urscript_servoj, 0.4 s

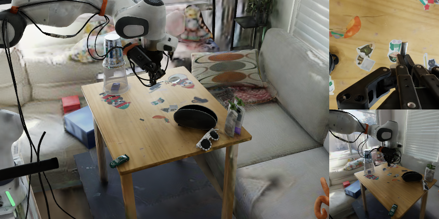R joints 55 17 -65 -98 25 106 -23, 618 10 120, 5 15 -99, -15 98 14, 6. Camera 71 -1202 875, 37 75 -56, 90 -44 0
servoj([0.9587, 0.2929, -1.1296, -1.7098, 0.4360, 1.8443, -0.4075])
rq_move(237)

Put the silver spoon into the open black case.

servoj([0.5491, 0.6996, -1.0689, -1.0744, 0.5376, 1.4024, 0.1428])
rq_move(255)
